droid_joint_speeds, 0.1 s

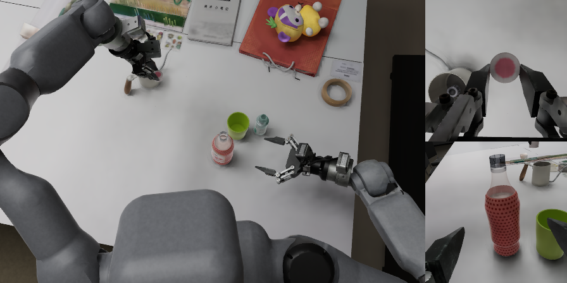R joints -135 27 80 121 56 9 -51, 302 -197 173, 38 88 -29, 92 -40 0, 87. L joints -66 -71 116 -73 -81 14 58, 568 96 195, 1 -35 -94, -100 -6 1, 30. Camera 22 -45 1159, 31 -1 -95, -7 -100 -1

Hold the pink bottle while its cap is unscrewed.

[0.01, -0.04, -0.03, 0.01, 0.00, 0.00, 0.04, 0.00, 0.85, -0.07, -0.28, 1.49, 0.52, -0.76, 0.94, 1.00]
